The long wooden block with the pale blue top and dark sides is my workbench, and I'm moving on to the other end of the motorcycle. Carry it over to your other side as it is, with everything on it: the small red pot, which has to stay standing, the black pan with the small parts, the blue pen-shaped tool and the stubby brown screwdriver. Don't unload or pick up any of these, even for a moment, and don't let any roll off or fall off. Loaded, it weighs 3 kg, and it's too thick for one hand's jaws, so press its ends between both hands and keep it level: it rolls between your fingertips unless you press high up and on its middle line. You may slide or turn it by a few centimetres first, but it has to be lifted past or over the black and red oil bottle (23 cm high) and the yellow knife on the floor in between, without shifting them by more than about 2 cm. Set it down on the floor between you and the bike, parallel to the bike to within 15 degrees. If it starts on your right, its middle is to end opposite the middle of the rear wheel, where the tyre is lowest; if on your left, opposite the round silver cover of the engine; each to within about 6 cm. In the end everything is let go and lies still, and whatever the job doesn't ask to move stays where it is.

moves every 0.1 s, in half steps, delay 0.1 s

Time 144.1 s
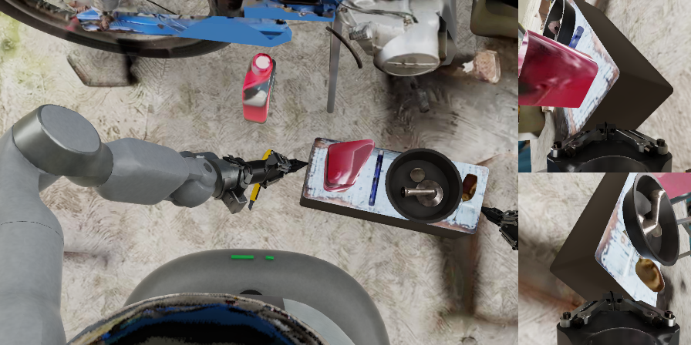C577 R617798301449566555482430569000e623666245 L523799322580553528462581456000e420680295

R484500504 L513496491
R484500504 L511496493
R484500504 L511496493
R484500504 L511496493
R484500504 L511494493
R484500504 L511494493
R486500503 L511496493
R486500503 L511496493
R486500503 L511496493
R486500503 L511496493
R486500503 L511496493
R486500503 L511496493
R486500503 L511496493
R477500506500498504500 L521490486500504496500
R467498507501498506500 L532486479497504494500
R457498510501496508500 L542482474497506492500
R447498513501496510500 L551478467497506490500
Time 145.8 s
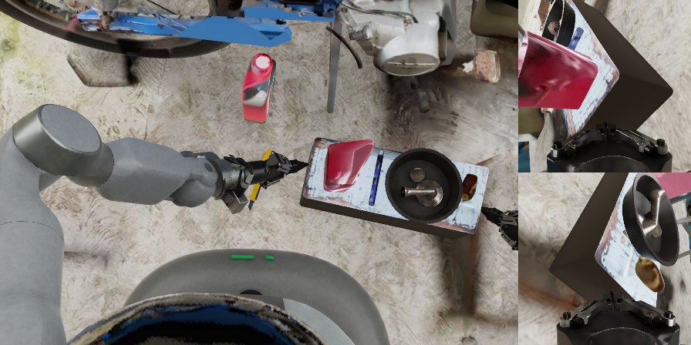C577 R617798301450566555483429569000e623666245 L524799322580553528462581455000e420679295

R439498516501496512500 L558474462497508488500
R432496519501496514500 L568468457497508488500
R426494522501496514500 L574464454495510486500e509514493
R420492524504496516500 L582460452494510484500e509516493
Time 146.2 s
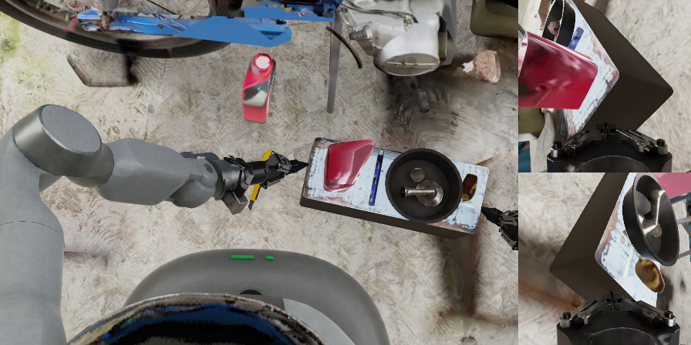C577 R617798301450566555483429569000e623666245 L524799322580553528462581456000e420680295

R420492526504496516500 L586456453494508482500
R418490528504496516500 L588452453494510482500
R421488530504496516500 L590450453496510482500
R421486532504496516500 L592446455496510482500
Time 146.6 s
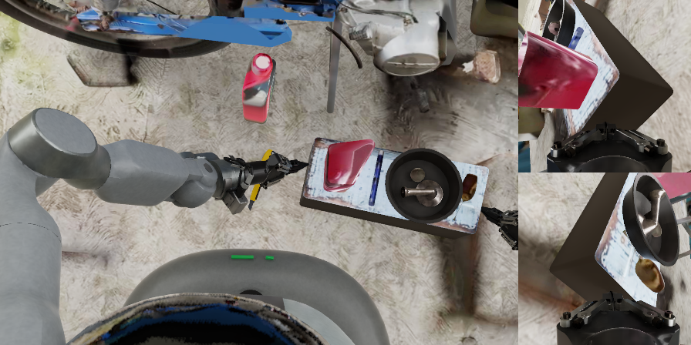C577 R617798301450566555483430569000e623666245 L524799322580553528462581455000e419681294

R421484532506496516500 L592444455496510482500
R421480534506498516500 L592440455496510482500e512508497
R421478534506498516500 L592438455496510482500e510508497
R421474534506496518500 L592434455496510480500
R421472534506496518500 L592432455496510480500
R421470534506498518500 L592430455496512478500
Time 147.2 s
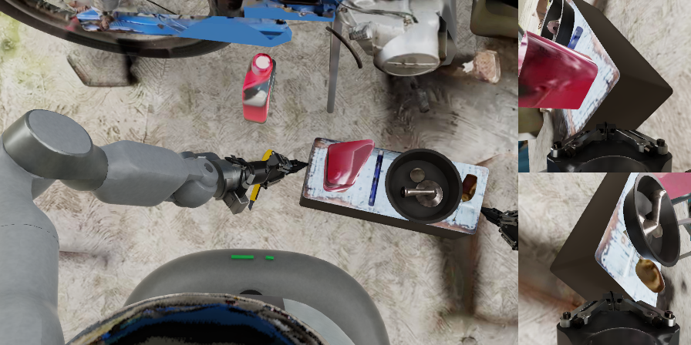C577 R616798301450567555481430569000e623665245 L523799322579554528461580455000e417681293

R423470536506500518500 L594430454496512478500
R423474534506498518500e492496523 L594430454496512478500
R425478536506498518500e490500525 L594430454496512478500
R425480536506498518500 L594430454496510476500e510508497
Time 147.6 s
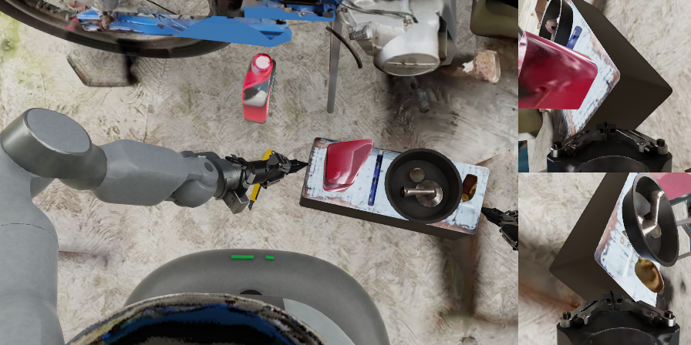C577 R616797300450567555482430569000e624663245 L523799322579555528460580455000e417681293

R423480538508498517500 L592430457496510476500e508510497
R423478538508498517500 L592430457496510476500
R425480538508498517500 L592434455498512478500
R425482538506498518500 L594436454498512478500
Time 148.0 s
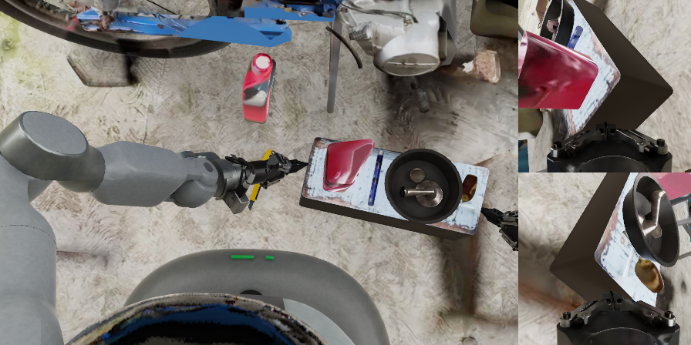C577 R616797300450567555482430569000e624663246 L523799322579555528461580455000e416681292

R425484538506498518500 L594438454496512478500
R425488538506496518500 L594440456496512478500
R425490536506496518500 L594442456496512478500
R425488538506498518500 L594444456498510478500
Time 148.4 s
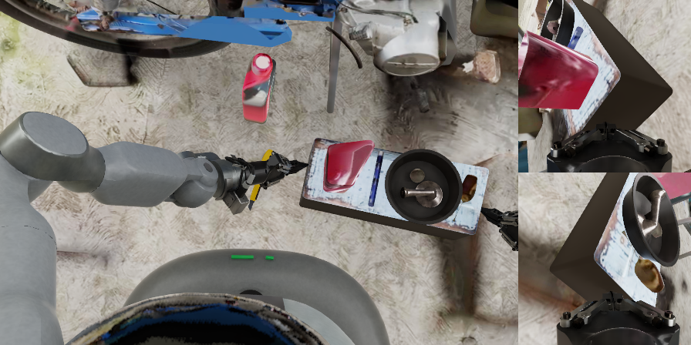C577 R616798300450567555482430569000e623664246 L524799322579554528461580455000e416682292

R425488536506498518500 L592446457498510478500e518516494
R425490534506496518500 L590450457496510480500
R433492531506496516500 L580456460496510484500
R441494528503496514500 L573460465497508486500
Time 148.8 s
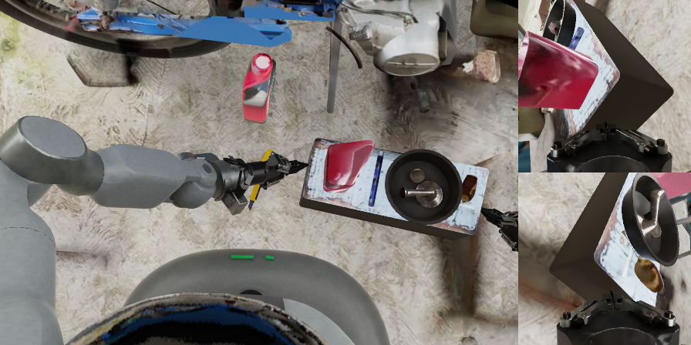C577 R616798300450567555483430569000e623665246 L524799322580553528462581455000e415683291

R448494523503496510500 L561468470497508488500
R456496521503498508500 L552472475497506490500
R458496520503498508500 L552472475497506490500
R464496518503498508500 L544476479499506490500
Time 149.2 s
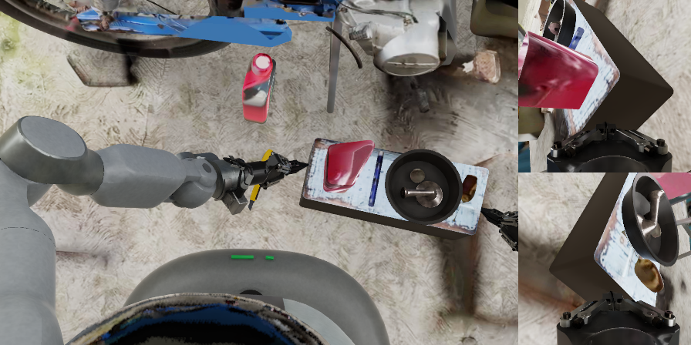C577 R616798300449566555483430569000e623665246 L524799322580553528462581455000e415683291

R468498517503498508500 L538480482499506492500
R471498515503498506500 L535482484499504494500
R475498515 L531484487499504494500
R479498512 L527486487499502494500
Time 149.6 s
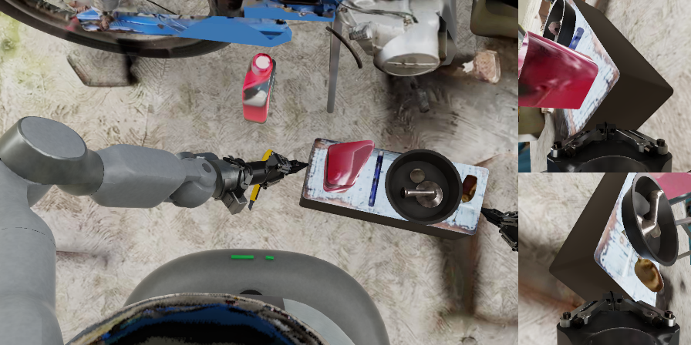C577 R616798300449566555483429569000e622666246 L524799322580553528462581456000e415683291

R483498512502498504500 L523488490
R487500509500500502500e493502515 L517490492500502496500
R487500509e493500515 L517490492
R485498508 L519488492
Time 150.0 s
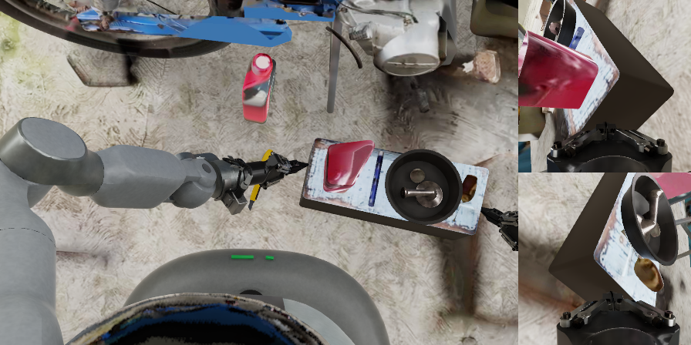C577 R616798301449566555484430569000e622666247 L524799322580552528462581456000e415683291

R485498508 L519488492
R485498508 L519490492
R485498510 L519490492
R485498510 L519488492
R485498508 L519488492
R485498508 L519490492
R485498510 L519490492
R485498510 L519488492
R485498508 L519488492
R485498508 L519490492
R485498510 L519490492
R485498510 L519488492
R485498508 L519488492
R485498508 L519490492
R485498510 L519490492
R485498510 L519488492
R471498511502498504500 L532484483497504494500
R459496512503498508500 L545478471497506492500
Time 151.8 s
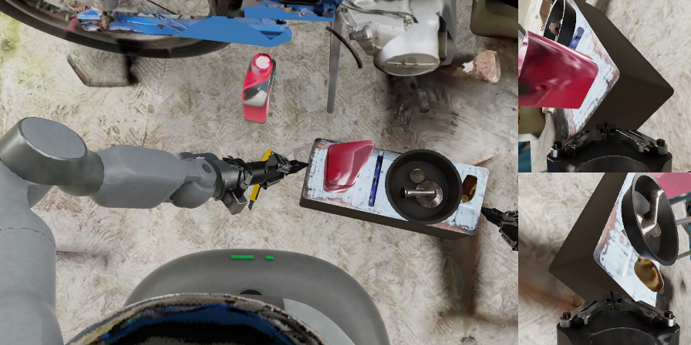C577 R616798301449566555483430569000e622666248 L524799322580552528462581456000e415683291

R449494517503498510500 L557472466497508490500
R440494520503498512500 L566466461497508488500
R432492525503498514500 L576458456497510486500
R426488527504496516500 L586452453494510484500
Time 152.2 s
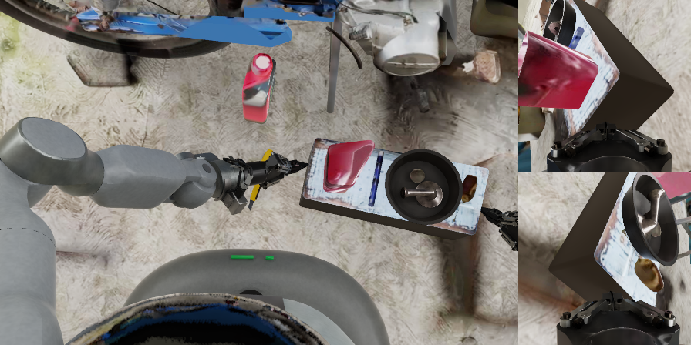C577 R616798301450566556483429569000e622666248 L524799322580553528462581456000e415683291

R425486532504496516500 L590446453494510482500
R423482534504498516500 L596440452496512482500
R423476534504498516500 L596436454496512482500
R423470534506498516500 L594430454496510480500
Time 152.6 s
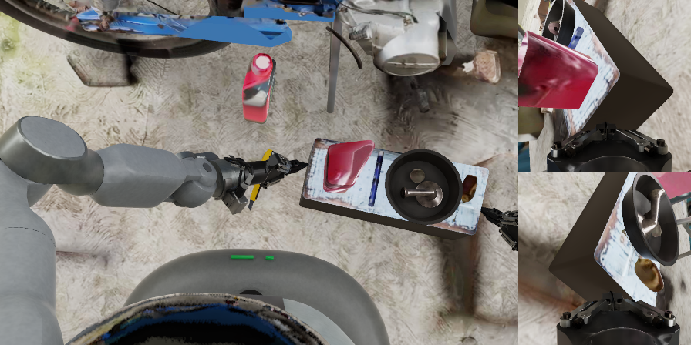C577 R616798301450567555482430569000e622665248 L524799322580554528461581456000e415683291

R423466536506498518500 L592426453496510480500e510500503
R423464536506498518500 L594422450496512478500
R421466534506498516500 L592420453496512476500
R417468534506498516500 L588418455496512476500
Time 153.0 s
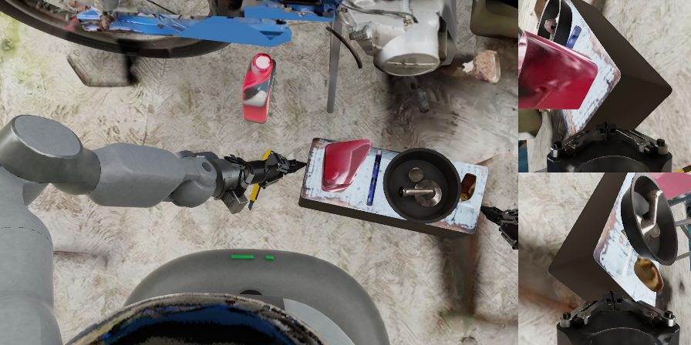C577 R615796301450567555482430569000e623662248 L523799322579555528460580455000e413682291

R409472535506496518500 L580420458498512476500
R401472536506496518500 L572422459498512476500
R391472537506496518500 L562426460496510476500
R385474538506496518500 L558426460497510474500
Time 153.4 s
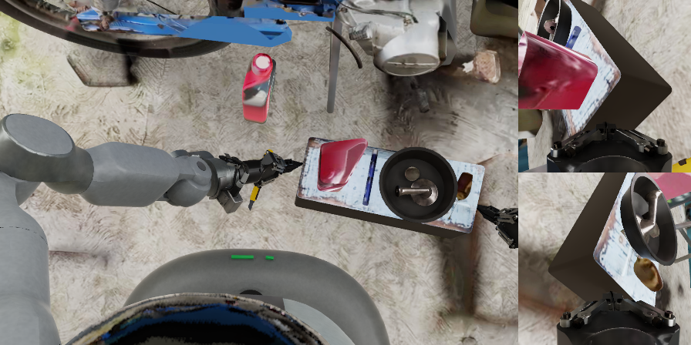C577 R612795302449566554482430569000e624660248 L519798322579555528460580455000e411681291

R383474536506496518500 L556430460497512474500
R381474536506496518500 L556432458496512476500
R383474538506496518500 L556436460496512476500
R500500500500500500500 L500500500500500500500
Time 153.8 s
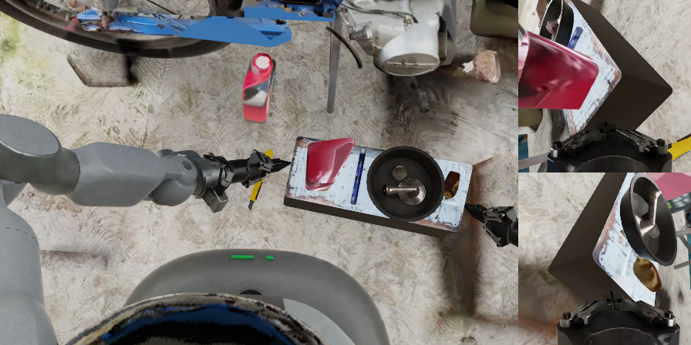C577 R609795301448566554482430569000e624659248 L514797322580554527461580455000e407680290

R500500500500500500500 L500500500
R502498496
R527500489
R525502493e500506496
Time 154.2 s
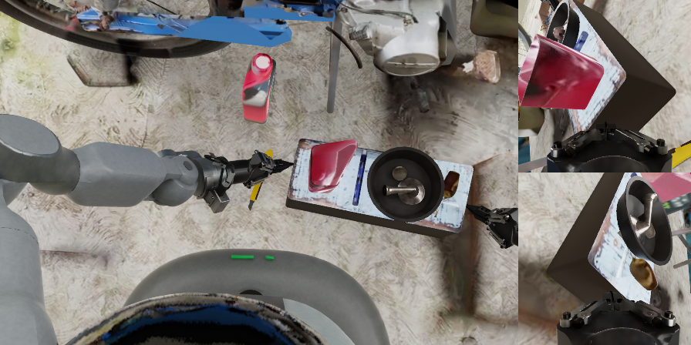C577 R609795301447566554483430569000e624660248 L515796321580554527461580455000e407679290

R514500501
R506500499
R506500499
R510502499 L490500503498502496500
R512502499502500500500 L484502504497504494500
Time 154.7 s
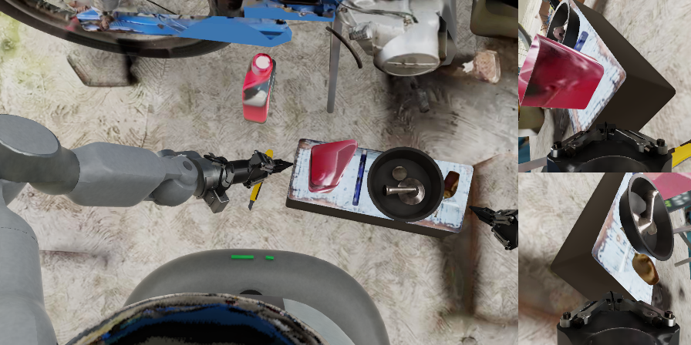C577 R611795300447566554483430569000e624661248 L515796321581553526462581454000e407679290

R512502499 L479506508
R512506499506500499500 L484512504495504494500
R510508501508500499500 L488512501491508489500
R510512497506498497500 L485514508493506493500
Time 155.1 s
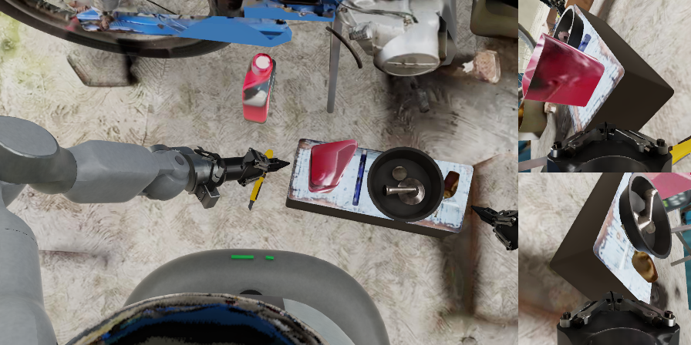C577 R612796300447564556484428567000e623664247 L513796322584549522465581453000e407680289

R508508503508498497500 L489512509493504493500
R508510503508498499500 L494512505491506489500
R508508501 L494512505495506490500
R508506501504500498500 L493510511498504496500
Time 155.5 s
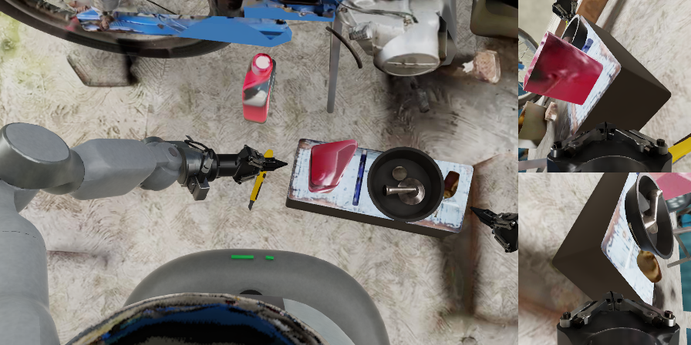C577 R612798300446561558483425563000e621668247 L511797322589544515469580449000e410684288

R506500503 L497506506
R506502499 L498504502
R506500499
R506500499
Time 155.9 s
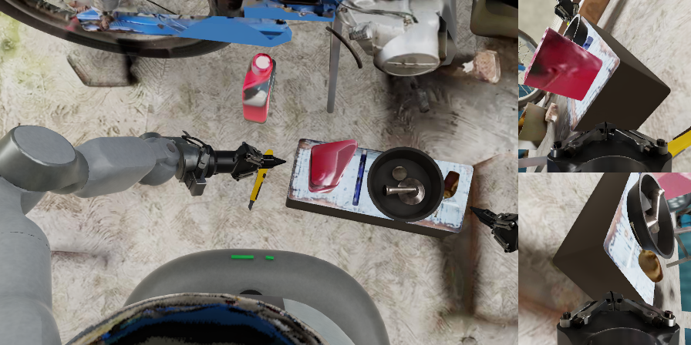C577 R612798300446560559483424562000e620670247 L511798323589543513469580449000e412685288

R506500499
R506500499
R506500499
R506500499
R504500500
R504500500
R504500500
R504500500
R504498502
R504498502
Le520488516
Le543478532
Le556472537
L496502500e560474534
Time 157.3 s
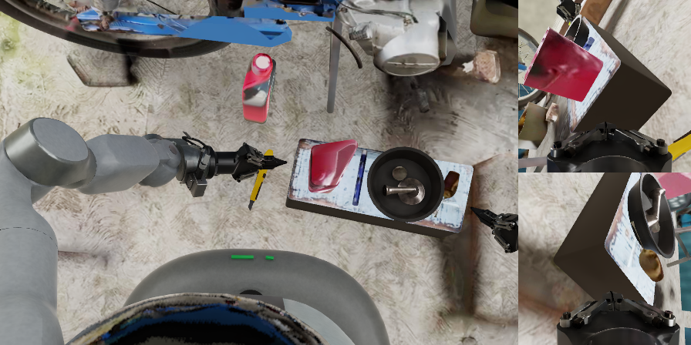C577 R613798300446561559482424562000e620670247 L511798323590542514470580448000e417683292

L496504498e563478528
L496502498
L494504497
L496500502
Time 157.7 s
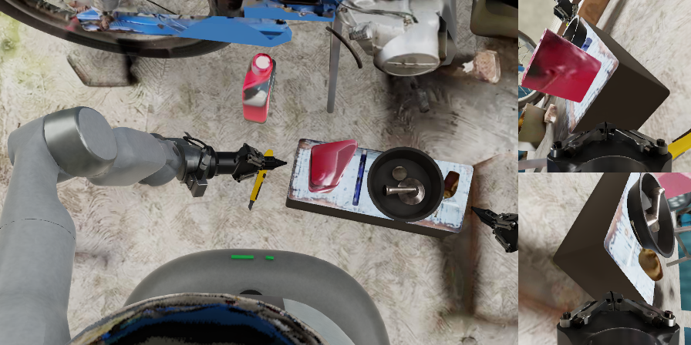C577 R613798300447561559482424562000e620670247 L511799322589543513469580449000e427679296

L498498504
L496498504
L496498504
L498498504
L498498504
L498498504
L498500502
hold
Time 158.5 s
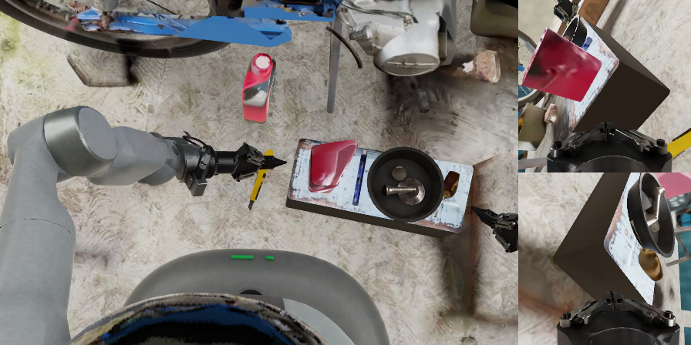C577 R613798300447561559482424562000e620670247 L511798323589543513469580449000e427679296

hold
R488500501 L508502497
R478500504 L516504494500498500500
R476500502500500504500 L517506492
R484500500 L513504493e489510491
R488502499 L510502495e483510492
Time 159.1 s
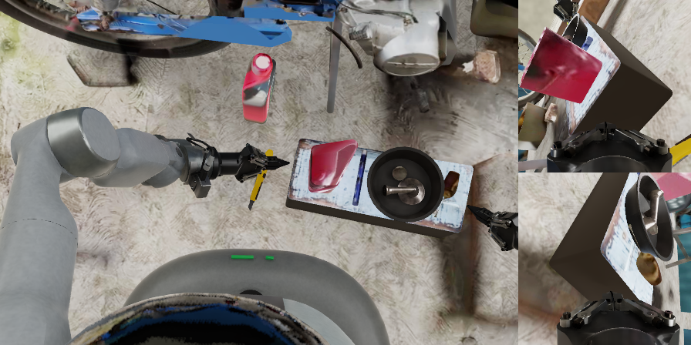C577 R611798301446560559483424562000e621669248 L513799322589543514469580449000e427680296

R490502501
R492500501
R488500503 L505500493
R482500504 L511500491
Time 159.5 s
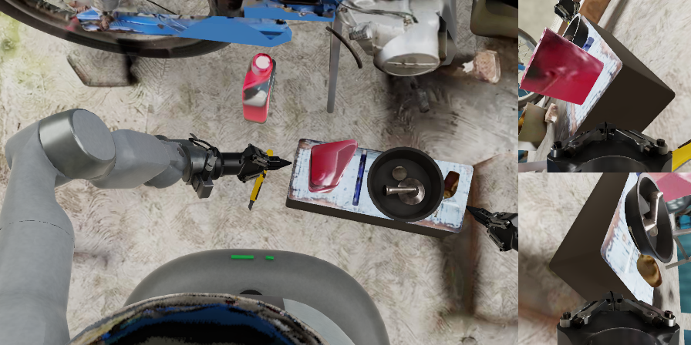C577 R610798301446560559483424562000e621669248 L514799322589543514470580449000e426680295

R480500504500498502500 L515496490498500498500
R482500502 L517494492
R482500504500498504500 L515496492500502496500e489510493
R482500504 L515494492e489510493
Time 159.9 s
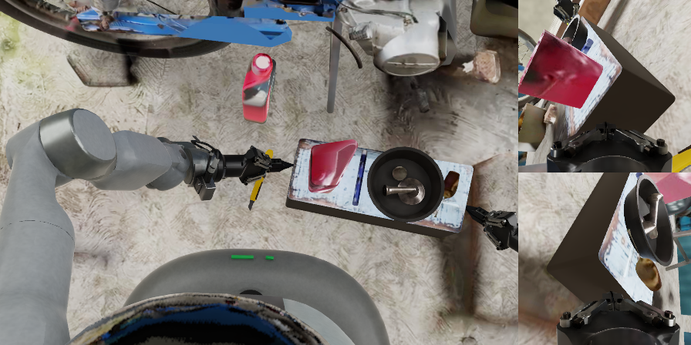C577 R608798302446560559483424562000e621668248 L515799321589543514470580449000e426681295

R482500504 L514494495
R482500504 L513494493
R482500504 L513494493
R482500502 L513494493
R482500502 L513494493
R484500504 L513494493
R484500504 L513494493
R484500504 L513494493
R484500504 L513494493
R484500504 L513494493
R484500504 L513494493
R484500504 L513494493
R469498507 L527488485
R455496511501498508500 L540484478497502494500
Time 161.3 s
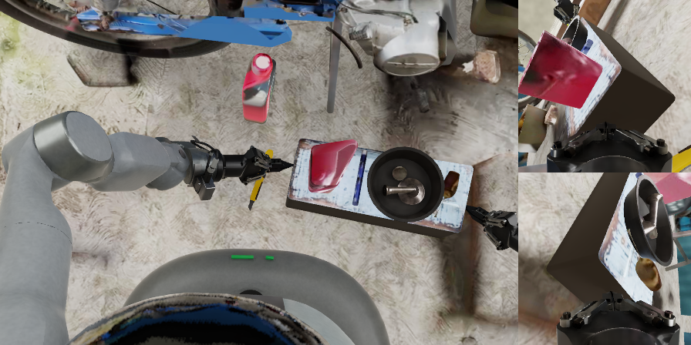C577 R608798302446560559483424562000e621668248 L515799321589542514470581449000e424682294

R443494514501498512500 L552478473495504490500
R434492519501498514500 L561472470495506488500
R424490522504496516500 L571464465493506487500e508508495
R416488524504496516500 L581458462492506485500e508510495
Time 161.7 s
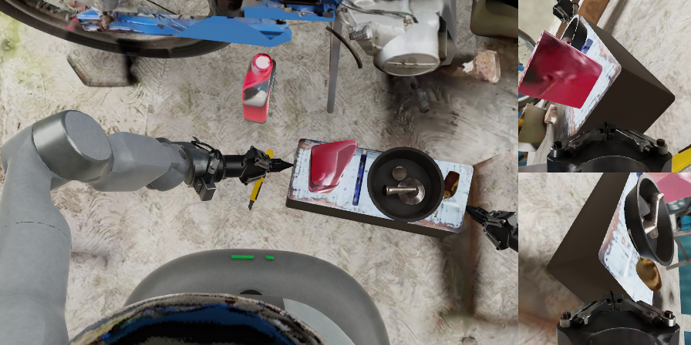C577 R608798302446560559482424562000e621668248 L515799321589543514469581449000e424681294

R412484529504496518500 L589452461492506483500
R407480533504496518500 L594446458494506480500
R407474533506496518500 L594440458494506482500
R405468534506496518500 L592436459494506482500
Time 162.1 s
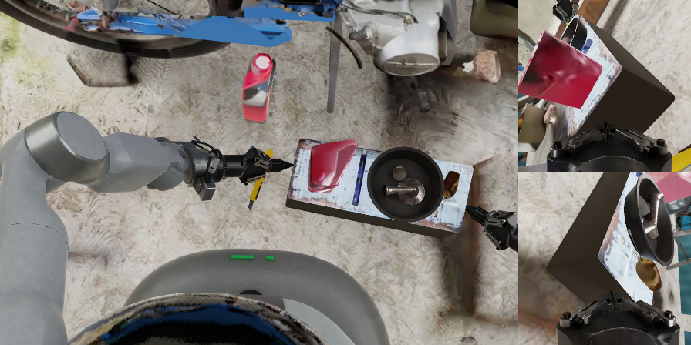C577 R608798302446561559482424562000e621667248 L515799321589543515469580449000e421682294

R401462532506496520500 L589430461492508481500e500496504
R399456532506496518500 L585426461494508479500e496496502
R389454533506494518500 L577422466494504479500
R381454534506494520500 L569420465494504479500
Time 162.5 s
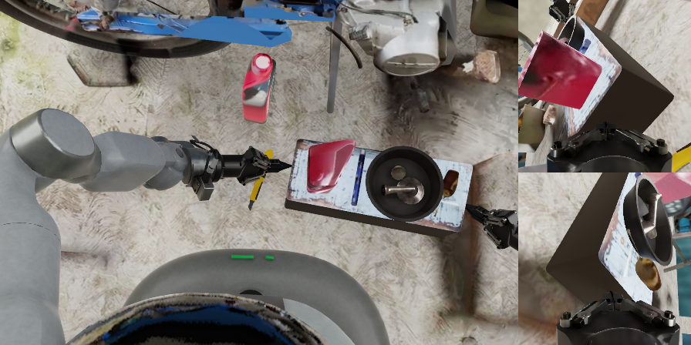C577 R607795302445560558482424562000e622665248 L514797320589544514468580449000e418680294

R369456533506494520500 L555420470494504479500
R355454533504492520500 L546426473496504480500
R367462533504494518500 L556432474496504480500
R362466532506494518500 L552436473496504480500
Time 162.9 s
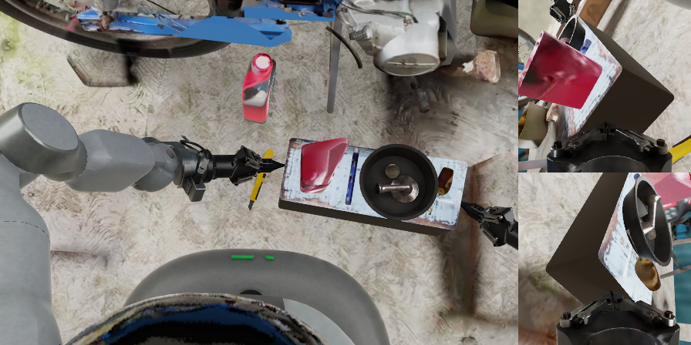C577 R603792303443559557482423561000e623662248 L509794320588544515469580448000e413677294

R354466531506492520500 L543438470496504478500
R500500500500500500500 L500500500500500500500
R500500500500500500500 L500500500500500500500
R474494499501498506500 L492506499
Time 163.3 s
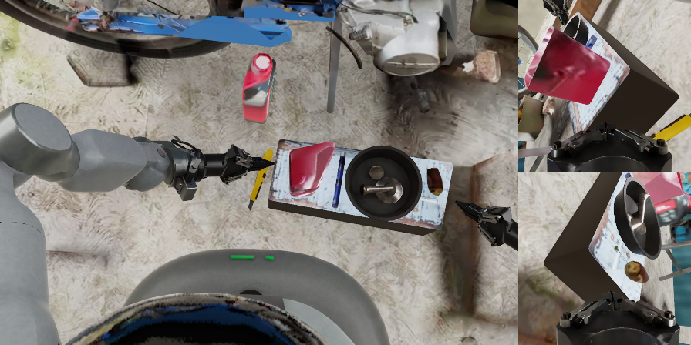C577 R601791303442558557482423561000e623661248 L504796322587547517467579449000e412676294

R493500495 L494504499
L498502498
hold
hold
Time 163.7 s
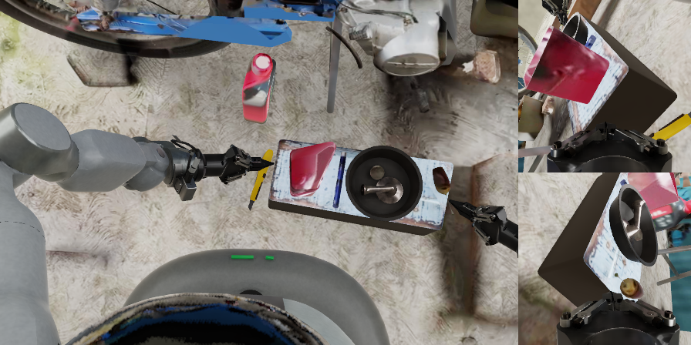C577 R598791302441557557483422561000e623661249 L504797322586547517467579449000e411676294

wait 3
R514498499 L490502501
R526498497 L478502502500498502500
R530496503 L477504506503494506500
R527494507 L484504504503492508500
R516492520 L496502498501492508500
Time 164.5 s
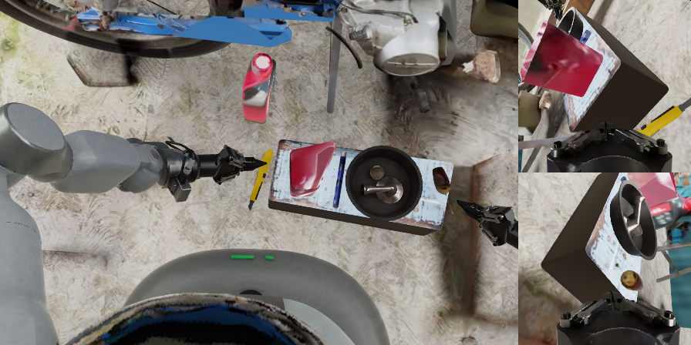C577 R603790303441557557484422561000e623662248 L500798322584550519465578449000e409675294

R511492527 L498502498501494508500
R504494524 L502500500501496506500
R500496520 L502498500500496504500
R498496518 L502498500
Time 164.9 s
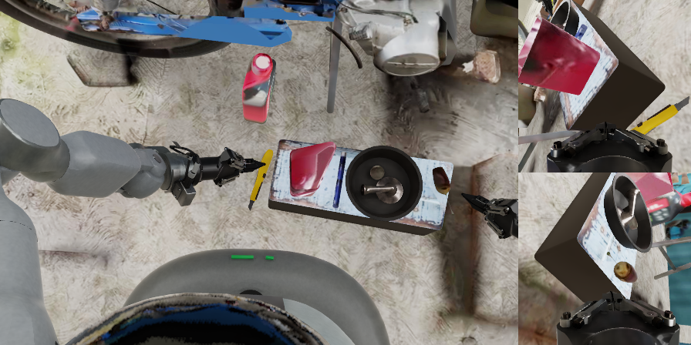C577 R605789306441557557483422561000e623662249 L499799322581554523463577448000e408673294

R496496520 L502500500500496502500
R498496518
R497496514 L502498502
R495498515 L502498504502498502500
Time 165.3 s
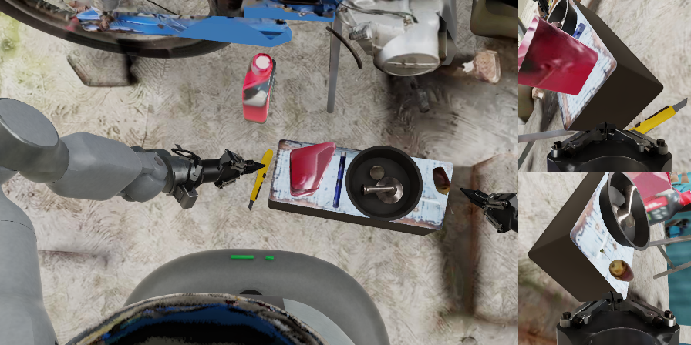C577 R604789309441557557483422561000e622662250 L499799321580556524463576447000e408673294

R493498513 L502498504
R493498511 L504496502
R496498504 L502496504
L501496506
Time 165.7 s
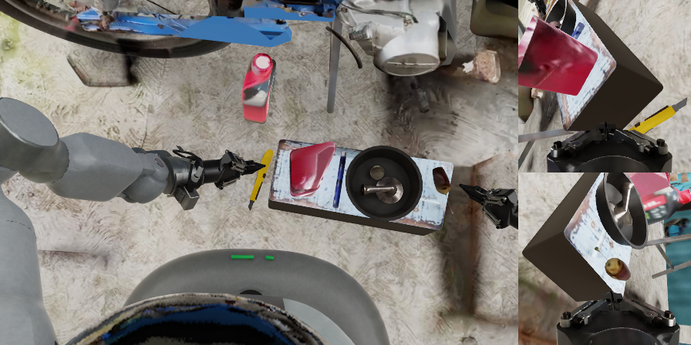C577 R604788311441557557483422561000e622661251 L499799321579556525462576447000e408673294

L500498504
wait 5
R490498503
R480496504
R478496502
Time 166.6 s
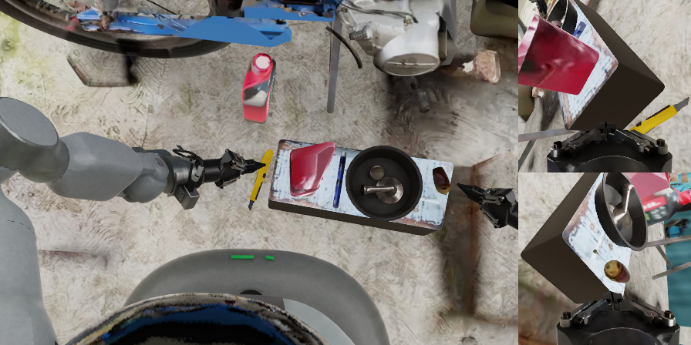C577 R602788312441557556483422561000e622661251 L499799321579556525462576447000e408673294

R482498500
R488498499
R490500499
R490500499
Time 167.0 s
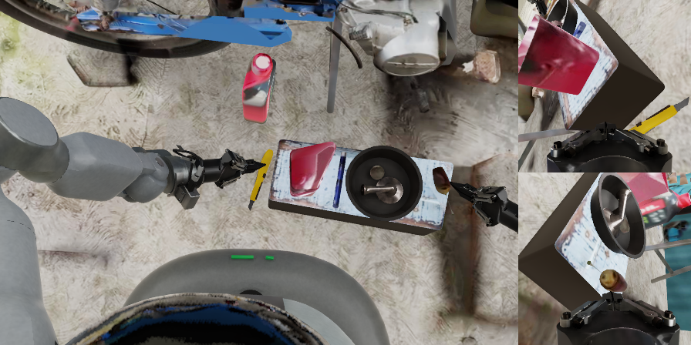C577 R598788312440557557483422561000e623659251 L499799321579556525463576447000e408673294

R488500497
R490500499
R490500497
R490500497
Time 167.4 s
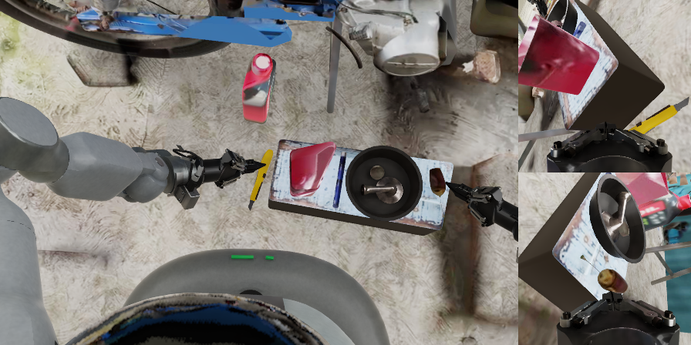C577 R595788312440557557483422561000e623659251 L499799322579556525463576447000e408673294

R490500497
R492502497
R492500499
R494500499
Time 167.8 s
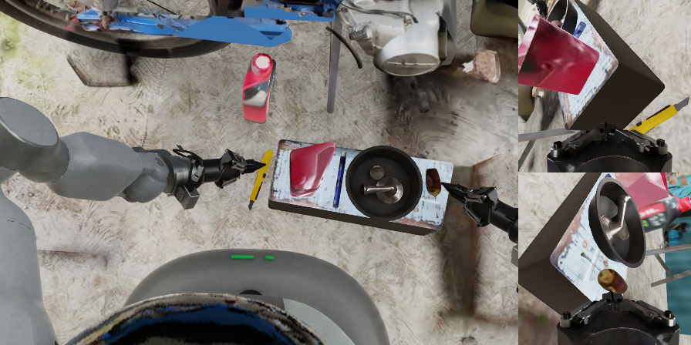C577 R593788312440557557483422561000e623658251 L499799322579556525463576447000e408673294

R494500499
hold
hold
R516500496
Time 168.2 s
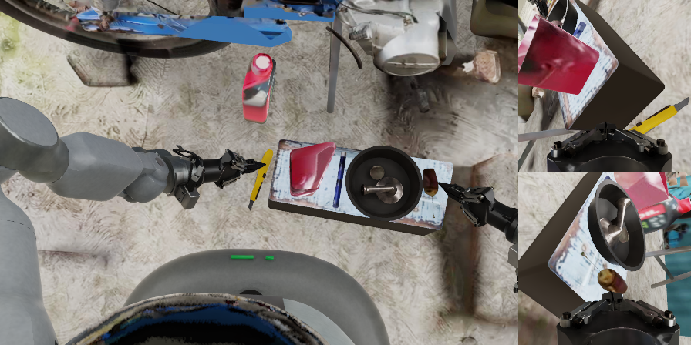C577 R592788312440557557484422561000e623658251 L499799322579556525463576447000e408673294

R528498495
R543500492
R551502487
R550510479
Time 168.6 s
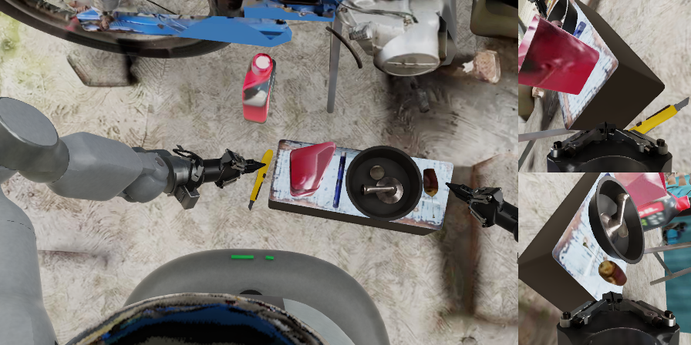C577 R597787311440557557484422561000e623659251 L499799322579556525463576447000e408673294

R544516476
R525528473498498498500
R510532479500494500500
R500526484e481534512
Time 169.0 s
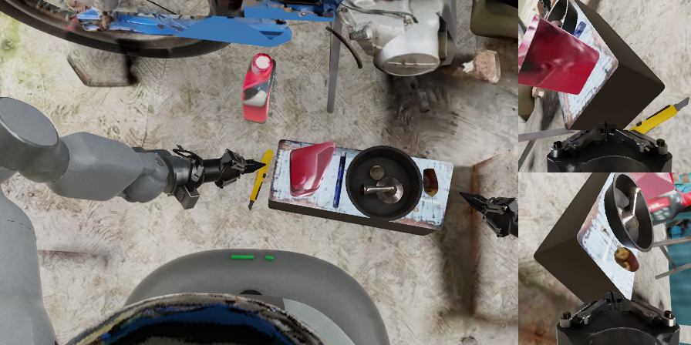C577 R604791306440557556483422561000e622663250 L499799322579556525463576447000e408673294

R497522488500496498500
R493520489498494498500
R493518489
R493516493
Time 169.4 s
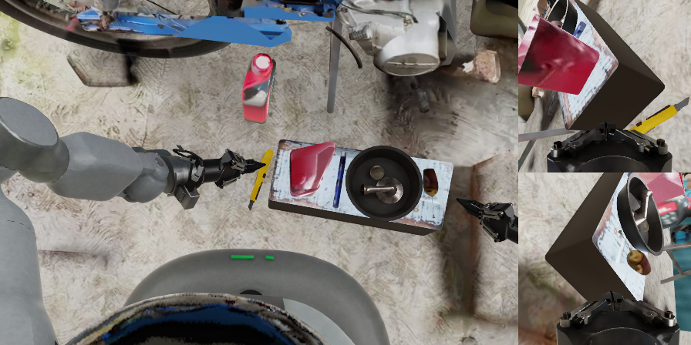C577 R603795304439557554481423561000e619668251 L499799322579556525463576447000e408673294

R493514493500498500500
R493512495
R493510495502496500500
R496508496
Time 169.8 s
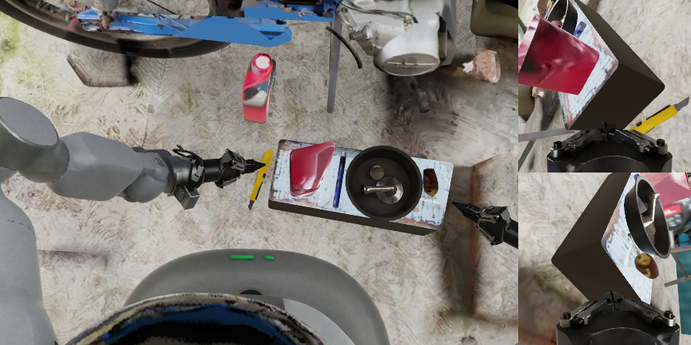C577 R602797302438558553480423560000e618671251 L499799322579556525463576447000e408673294

R498504500
hold
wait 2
R488500503 L512498499
R480500506 L520498498500498500500
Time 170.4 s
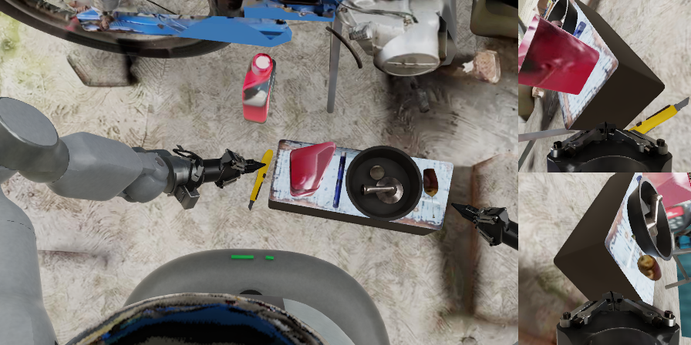C577 R602798302438557553479423560000e617672252 L499799322579556525463576447000e408673294

R480500504 L522498496
R488500501 L515500492
R494500501 L509502493
L505502491
